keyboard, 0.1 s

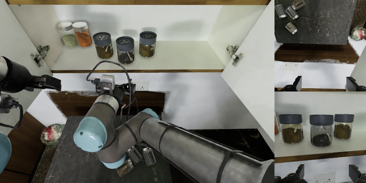R -70 397 404, 14 30 94, 99 0 -14, 88. L -307 330 292, -1 87 50, -100 1 -3, 87. Camera 1115, 1 76 65, 100 -1 0

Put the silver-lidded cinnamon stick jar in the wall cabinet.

R> d6 f29 s1 k7 q1 l1
